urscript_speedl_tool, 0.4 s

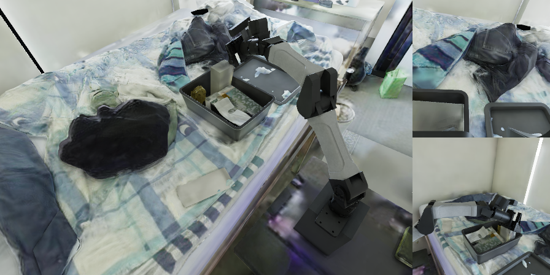R 114 536 914, -49 43 76, 75 -23 62, 73. Camera 722, -3 76 65, 100 4 0

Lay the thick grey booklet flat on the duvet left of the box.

speedl(in_tool([-0.025, 0.000, -0.032, 0.04, -0.15, 0.00]), a=5)
rq_move(1)
